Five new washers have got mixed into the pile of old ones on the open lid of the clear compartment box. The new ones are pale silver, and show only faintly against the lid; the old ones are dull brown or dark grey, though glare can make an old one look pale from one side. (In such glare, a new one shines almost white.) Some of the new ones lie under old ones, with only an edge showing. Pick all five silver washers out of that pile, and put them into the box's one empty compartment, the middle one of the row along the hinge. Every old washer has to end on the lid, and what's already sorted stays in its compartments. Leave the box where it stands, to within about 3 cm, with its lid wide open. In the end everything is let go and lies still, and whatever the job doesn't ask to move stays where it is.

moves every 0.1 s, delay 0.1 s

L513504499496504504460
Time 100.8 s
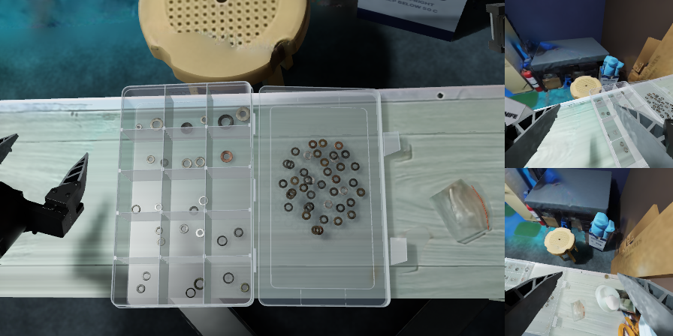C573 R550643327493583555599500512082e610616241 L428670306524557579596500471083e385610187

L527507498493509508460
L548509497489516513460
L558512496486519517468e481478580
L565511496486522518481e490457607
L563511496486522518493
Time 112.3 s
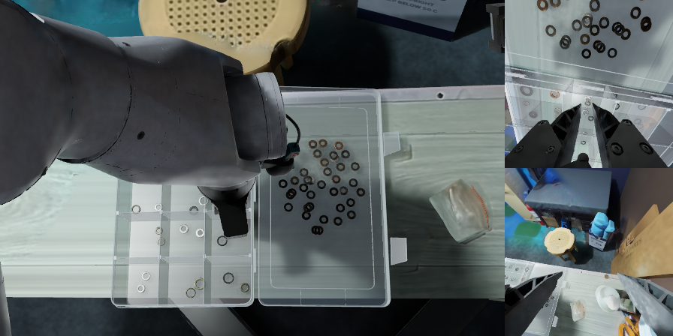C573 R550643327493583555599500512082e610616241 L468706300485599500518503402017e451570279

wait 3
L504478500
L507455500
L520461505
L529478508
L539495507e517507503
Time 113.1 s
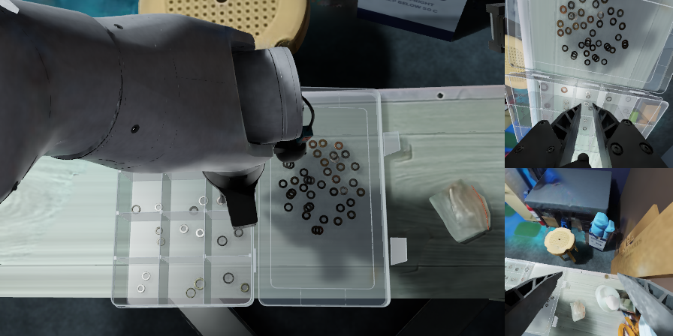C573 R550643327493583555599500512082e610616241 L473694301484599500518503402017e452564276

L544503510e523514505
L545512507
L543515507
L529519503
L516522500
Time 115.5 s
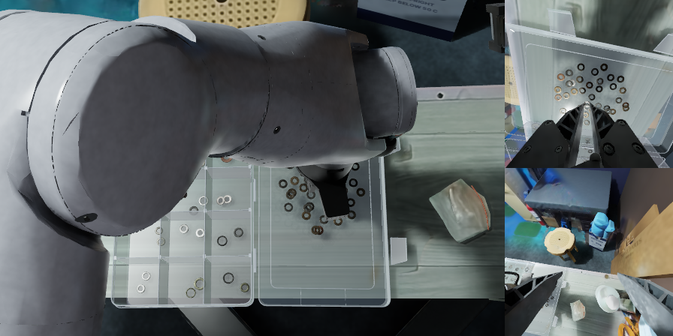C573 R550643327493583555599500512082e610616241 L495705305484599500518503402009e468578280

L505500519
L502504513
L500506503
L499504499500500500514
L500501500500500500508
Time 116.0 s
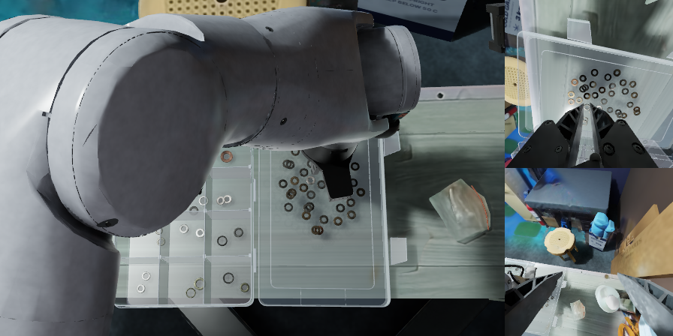C573 R550643327493583555599500512082e610616241 L496705310484599500518503402010e469580280

L501495499
L502491498
L502491492498510500500
L502495486496520500500
L501499487497518500500
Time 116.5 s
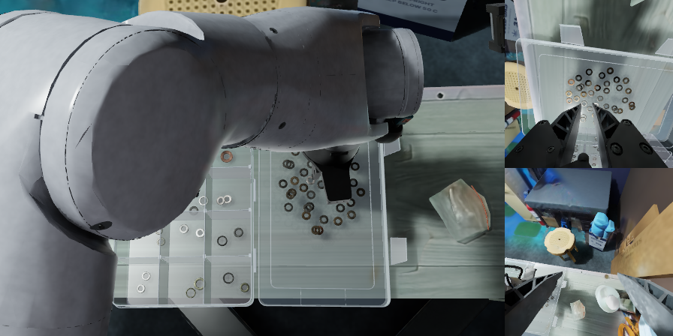C573 R550643327493583555599500512082e610616241 L497703308485599500508501400017e469578279

L500502491498512500500
L499502496499506500500
Le497501501
hold
hold
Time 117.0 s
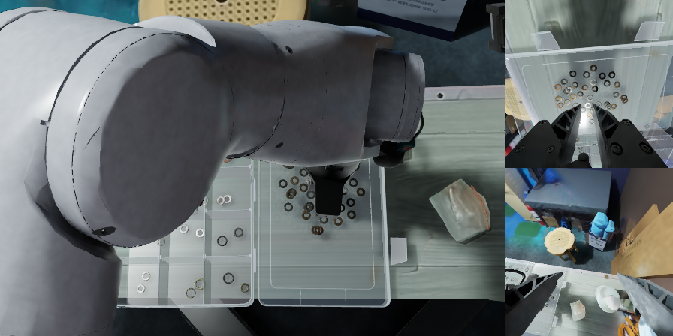C573 R550643327493583555599500512082e610616241 L497703305485599500493499400017e470577279

hold
hold
L499506499
L498512499
L499509500500500500483
L500503501500500500483
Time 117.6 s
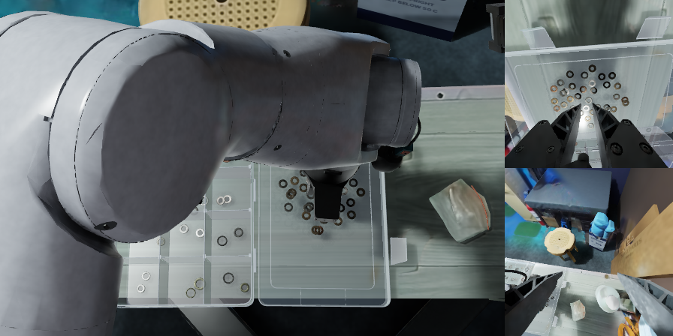C573 R550643327493583555599500512082e610616241 L496706305485599500493499400013e470578279

L500500500500500500492
L500500500500500500492
L500500500500500500492
L501488500
L501475500
L501480502e491487498
L500492502e492497501
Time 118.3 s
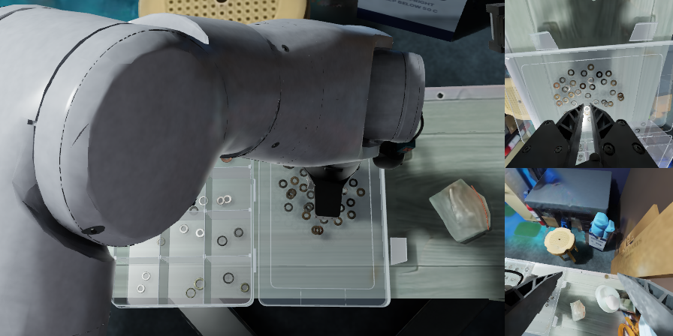C573 R550643327493583555599500512082e610616241 L497701305485599500492499400009e469575278

hold
hold
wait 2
L488487498
L476473495500502500492
L462477495
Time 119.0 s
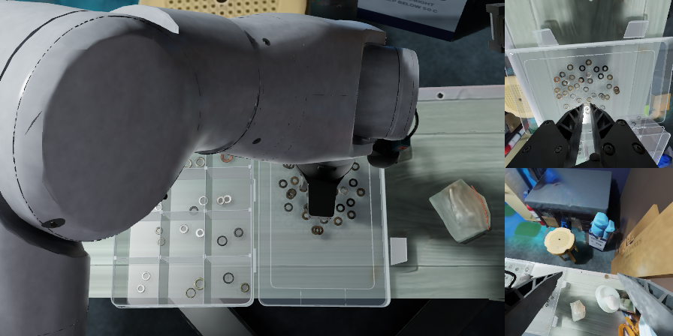C573 R550643327493583555599500512082e610616241 L493697304485599500492498400009e465572278

L453488492500502500492
L455500491
L463505494e473497500
L477522497e483515508
L488538498
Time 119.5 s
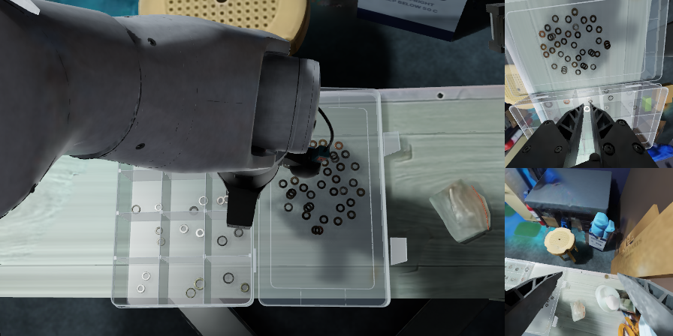C573 R550643327493583555599500512082e610616241 L474695301485599501489499401009e453565277

L495534497
L496522498
L499509500500501500514
L500502500500501500509
L501500501500501500505
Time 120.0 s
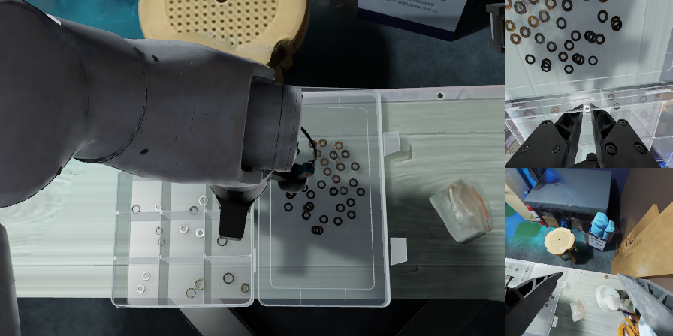C573 R550643327493583555599500512082e610616241 L471707300485599500489498401015e452573280

hold
hold
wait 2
L504476501
L507453500
L520459504
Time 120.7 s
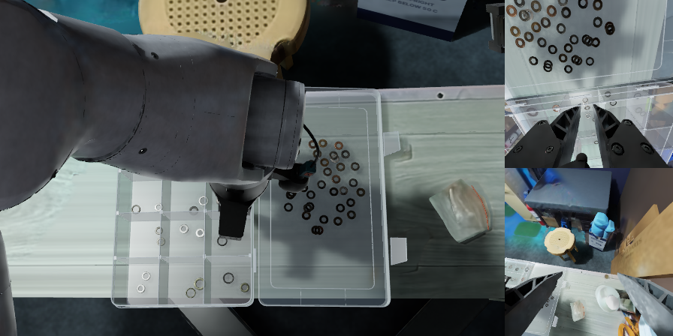C573 R550643327493583555599500512082e610616241 L472701300484599499488497401018e453571279

L529477504
L544497502500502500500
L554506504
L558514501500503499500e532528507
L557517501500503499500e532532506
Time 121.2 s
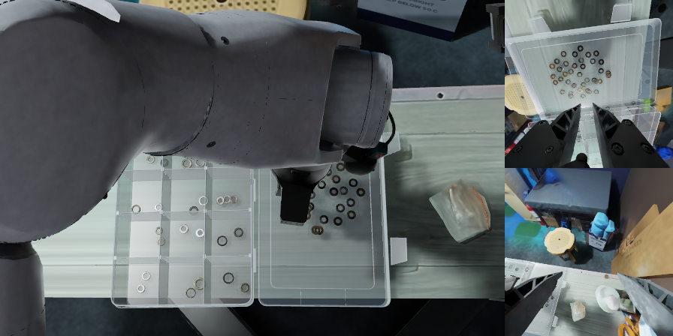C573 R550643327493583555599500512082e610616241 L492694302484599501487498401018e462568277

L541522500499502500500
L525525499
L509520499
L503514499
L501506500
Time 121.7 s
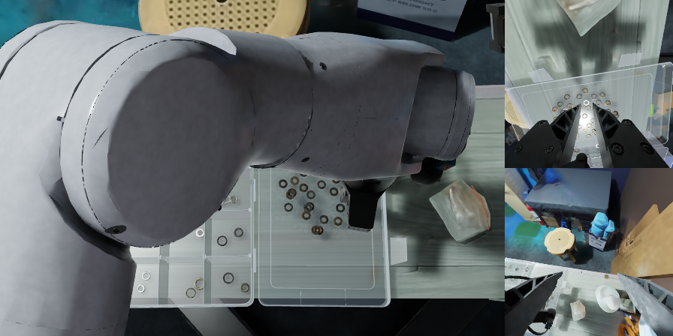C573 R550643327493583555599500512082e610616241 L506704302485599500485498401018e472581279

L501502499
hold
hold
L499506501
L498512501
L498510500500501500482
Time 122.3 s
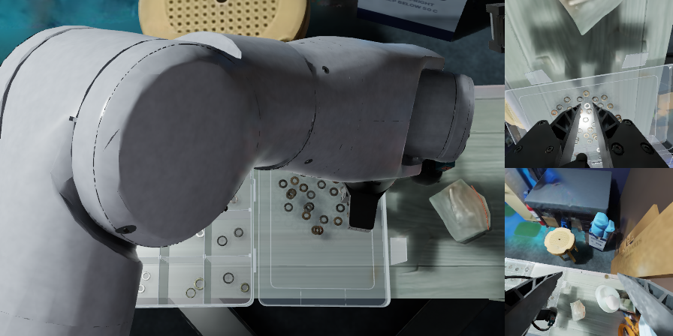C573 R550643327493583555599500512082e610616241 L506706302484599500485498401018e473582279

L499504499500501500482
L500501499499500500492
L500501499499500500492
L500501499500500500492
L500488499
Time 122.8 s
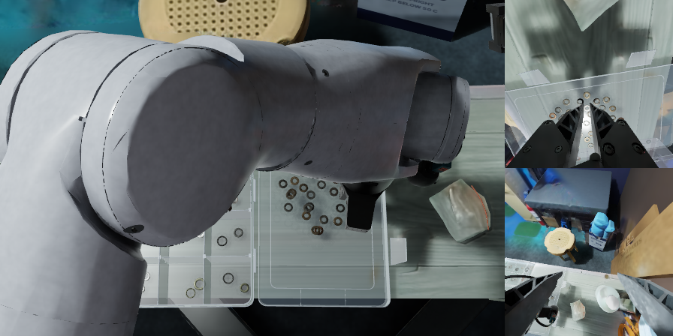C573 R550643327493583555599500512082e610616241 L506708302484599500484498401009e473583279

L501475499
L501480501
L500492502
hold
hold
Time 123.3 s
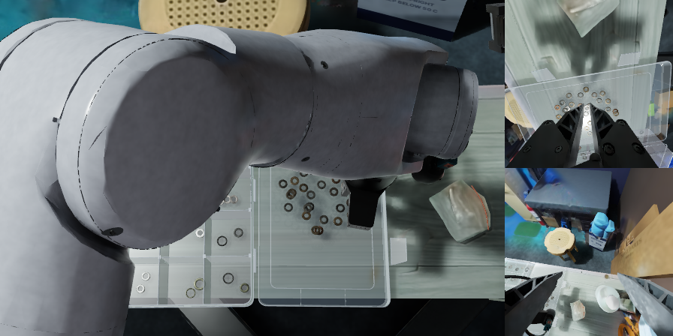C573 R550643327493583555599500512082e610616241 L506702302484599501484498401009e471578278

hold
L486486500499505500492
L474473499498510500492
L457474501498513500492
L446481500498514500492
L442491498498513501492e463479497
L445496499498513500492e465486497
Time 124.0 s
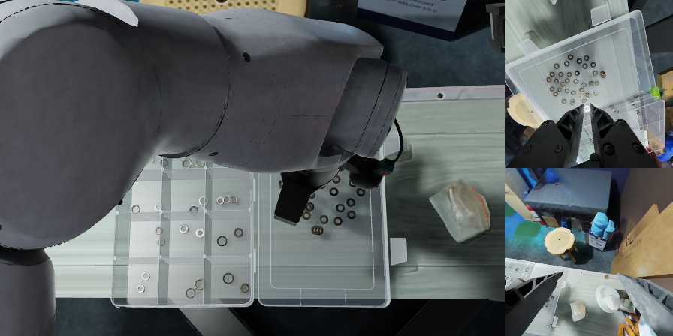C573 R550643327493583555599500512082e610616241 L488693302485599501463495407009e462567276

L456503496497511500492
L462506498498509500492
L477520499499505500492
L487532500
L495530497
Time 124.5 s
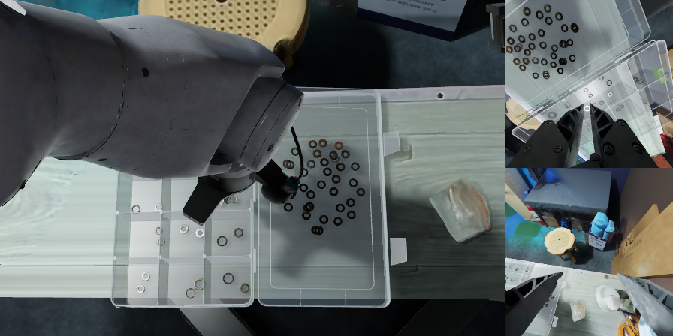C573 R550643327493583555599500512082e610616241 L470698302485599501449493415009e452565277

L496521498
L499509500500501500514
L500503500500501500508
hold
hold
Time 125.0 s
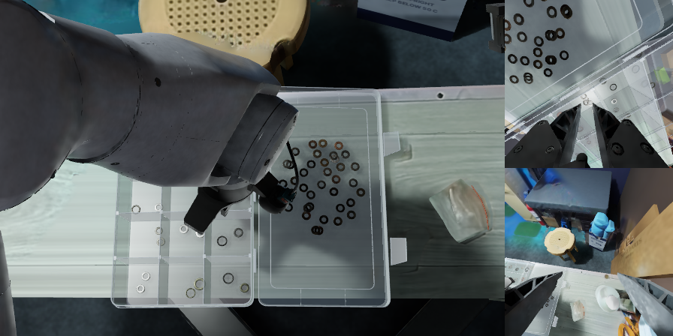C573 R550643327493583555599500512082e610616241 L469705301485599500448492415017e452570279

hold
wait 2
L503480500
L506459500
L519463509500505500500
L529479515499510500500
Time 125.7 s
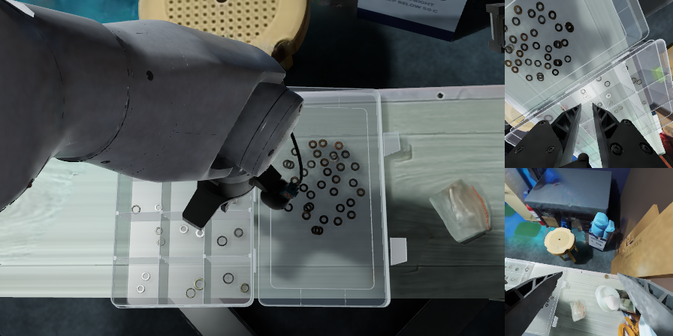C573 R550643327493583555599500512082e610616241 L471696301484599499447491416017e453566277

L544496520498516500500
L553505523498519499500
L557513520498520499500
L556516520497520500500
L541520513497516500500e521537507
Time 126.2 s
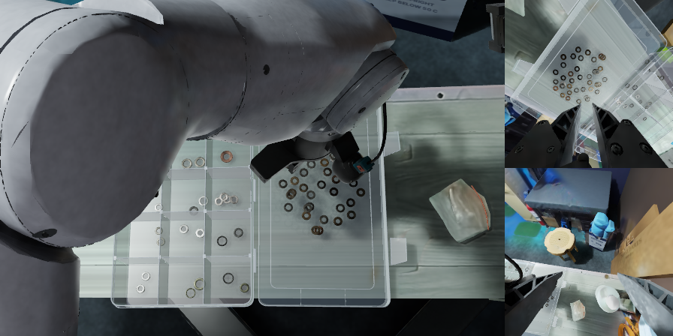C573 R550643327493583555599500512082e610616241 L494695311484599500424488437017e466571277

L525524507499512499500e510533507
L512521500498505499500
L505515499
L501507500
L500502500
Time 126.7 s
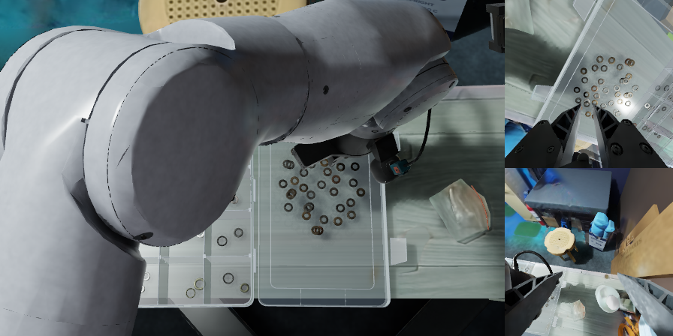C573 R550643327493583555599500512082e610616241 L504704313485599500415487448017e473584280

hold
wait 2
L499505500
L498509500500501500500
L498507499500501500483
L499502499500500500483
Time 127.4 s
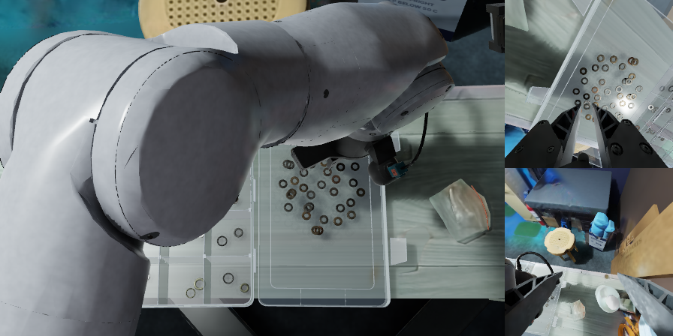C573 R550643327493583555599500512082e610616241 L503706313485599500415487449013e473585280

L500500500500500500492
L500500500500500500492
L500500500500500500492
L502497501
L505494503
L513497509
L520502514
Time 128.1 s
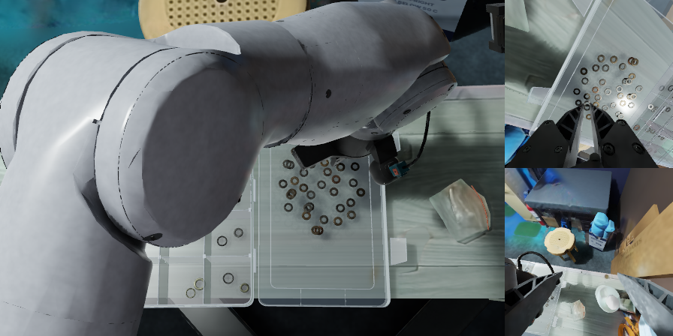C573 R550643327493583555599500512082e610616241 L504706314484599500415486449009e474586280

L514507507
L505507501
L500504500500500500514
L500501501500500500508
L500495500e495498502
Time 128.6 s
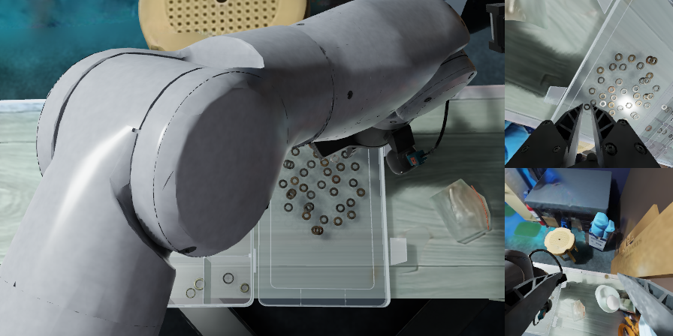C573 R550643327493583555599500512082e610616241 L509707317485599500415487449014e476590279

L500490499e493494502
L498490496502487500500
L494492494505474500500
L493496492504471499500
L492498492504472499500
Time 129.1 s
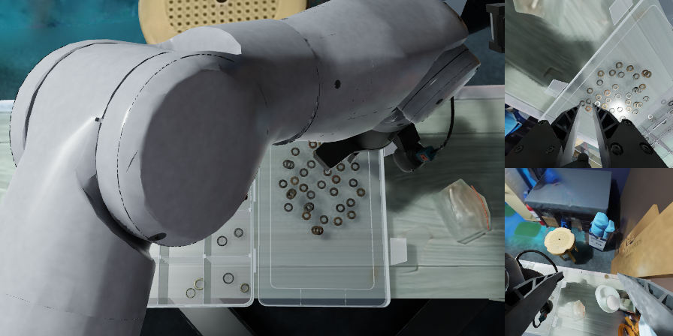C573 R550643327493583555599500512082e610616241 L507704315484599500430489430017e473588280

L493500494503477500500
L495501494502483500500
L497501497502488500500
L497501496501492500500
L499500498500496499500
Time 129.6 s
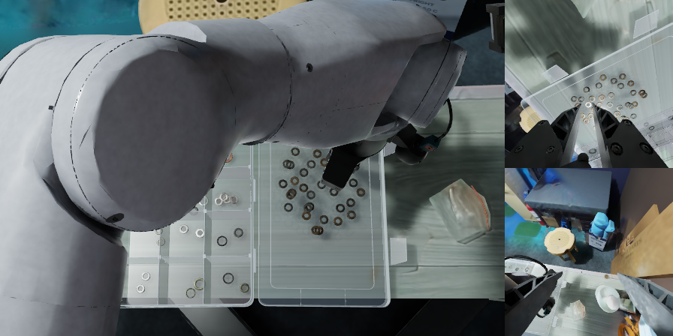C573 R550643327493583555599500512082e610616241 L504704313484599501457494410017e469587281

hold
hold
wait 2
L499506499
L497512499
L497510500500499501483
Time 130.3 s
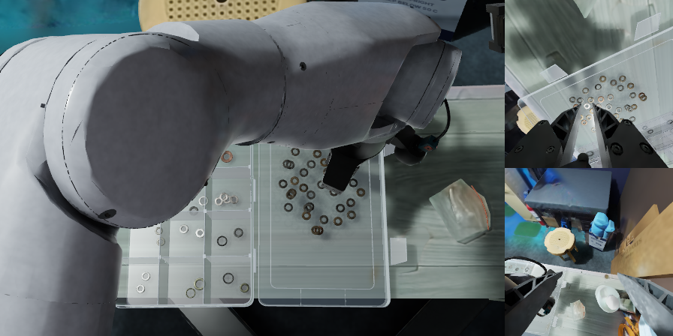C573 R550643327493583555599500512082e610616241 L504706312485599500459494409017e468588282

L498504501500499501483
L499501501500500500492
L500501500500500500492
L500501500500500500492
L500488500
L500475500
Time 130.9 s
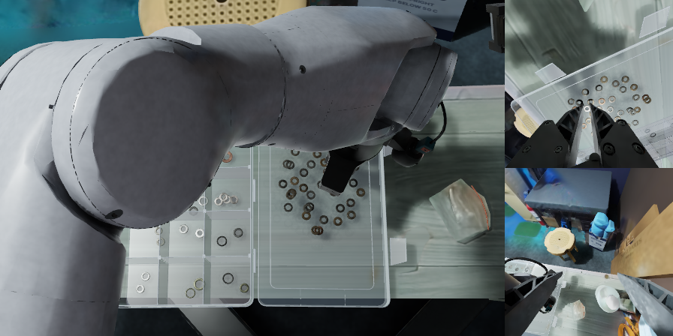C573 R550643327493583555599500512082e610616241 L504707312485599500460493409009e468589282

L501480502
L500492503
hold
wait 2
L488487497
L477475493
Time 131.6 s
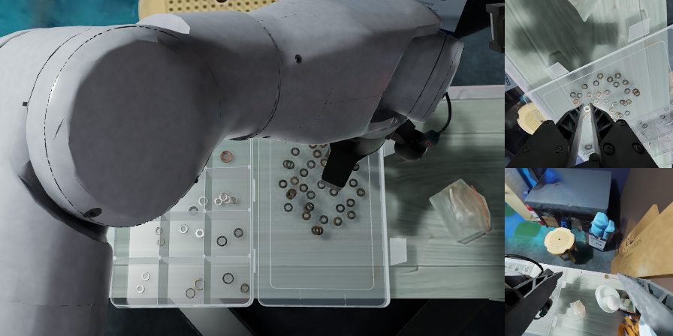C573 R550643327493583555599500512082e610616241 L503701311485599500459493409009e465583281

L464475490
L455481486
L451491484
L453496485
L459502485
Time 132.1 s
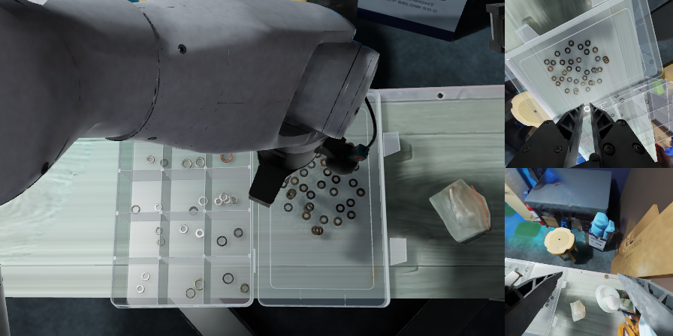C573 R550643327493583555599500512082e610616241 L483693305485599500459494409009e451571280

L464506486
L477520491
L489532497
L495530498
L497521498
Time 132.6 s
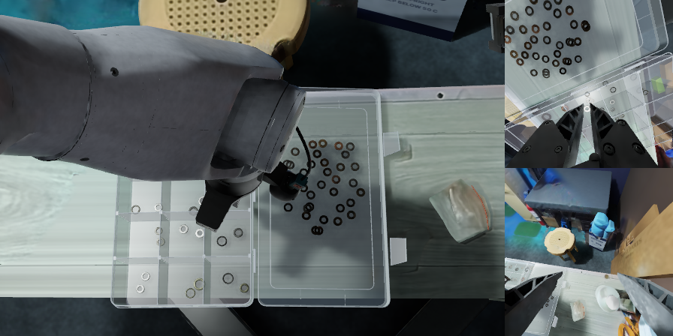C573 R550643327493583555599500512082e610616241 L471701301485599500460494409009e442573280

L499509500500501500514
L500503500500501500508
hold
Le505498500
Le505498500
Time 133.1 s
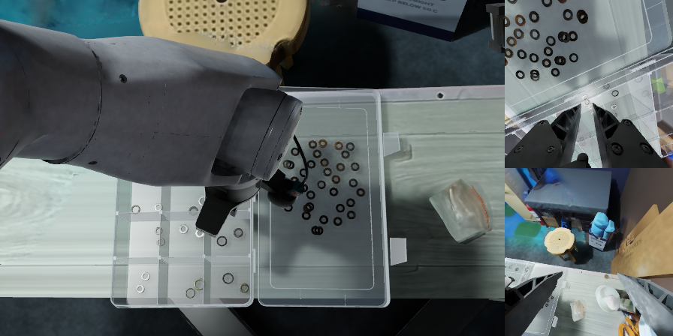C573 R550643327493583555599500512082e610616241 L470705301485599500460493409017e443576281

hold
hold
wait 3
L503479500
L507459500
L507453502
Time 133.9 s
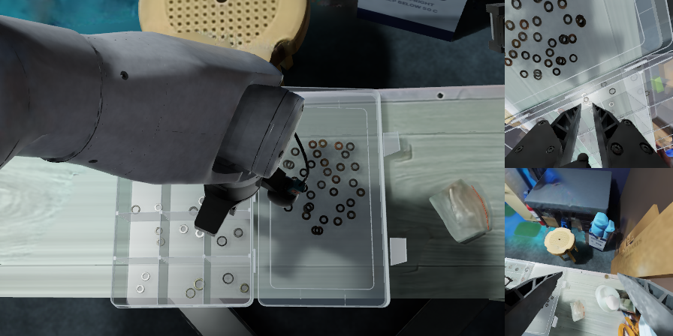C573 R550643327493583555599500512082e610616241 L471700300484599499459493409017e444572279

L504457502
L501459501501499500540
L500459501501500500540
L497466500500500500540
L496473501500500499532
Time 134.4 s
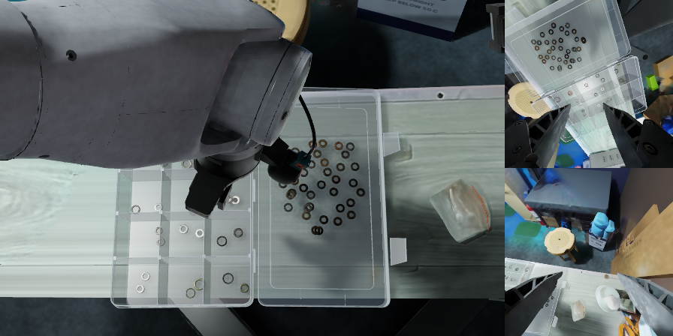C573 R550643327493583555599500512082e610616241 L472679301484599500460493409056e441557272

L497482500500500500520
L498487500501500500507
L499494499
L499498499
hold
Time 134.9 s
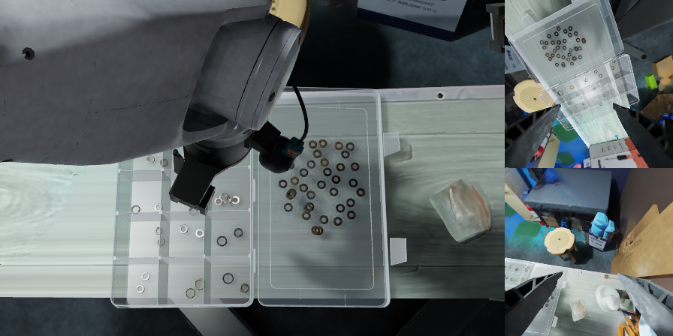C573 R550643327493583555599500512082e610616241 L471671301485599501460494409081e439552267

hold
hold
hold
hold
hold
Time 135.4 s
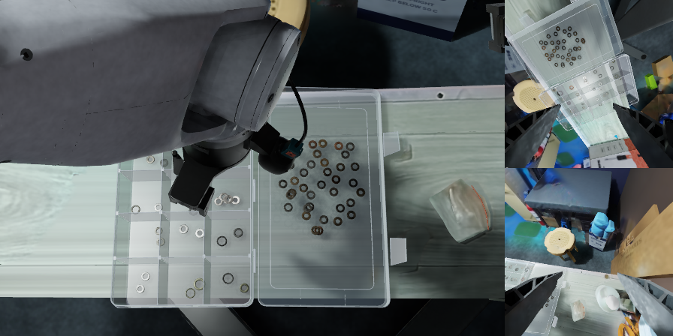C573 R550643327493583555599500512082e610616241 L471671301485599500459494409081e438552267

hold
hold
hold
hold
hold
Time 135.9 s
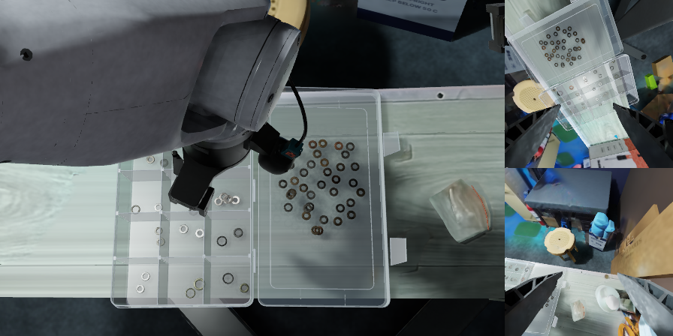C573 R550643327493583555599500512082e610616241 L471671301485599500459494409081e438552267

hold
hold
hold
hold
hold
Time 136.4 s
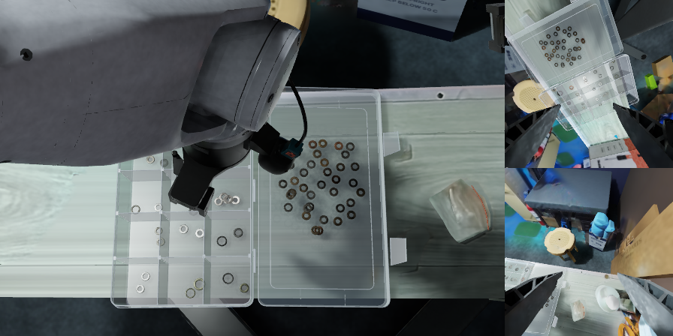C573 R550643327493583555599500512082e610616241 L471671301485599500459494409081e438552267

done
